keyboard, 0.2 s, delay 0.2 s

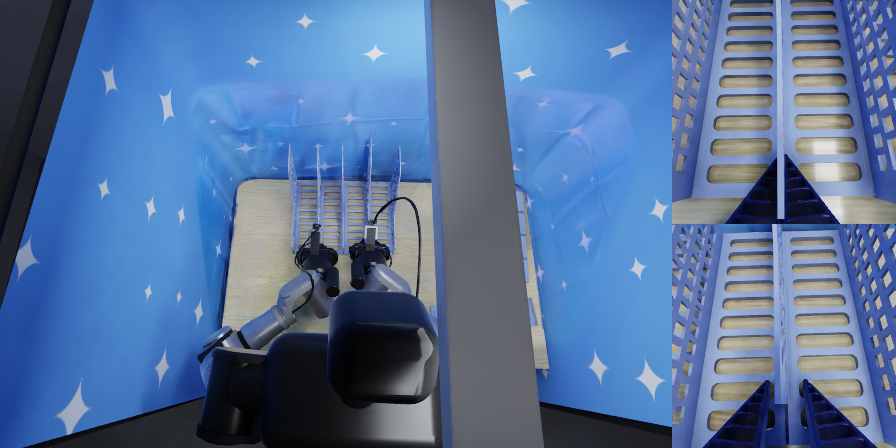R 123 1286 363, 2 70 71, 100 0 -2, 29. L -39 1287 349, 1 71 71, 100 0 -1, 3. Camera 1318, 1 95 31, 100 -1 0

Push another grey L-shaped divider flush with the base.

R> d1 w5 L> x3
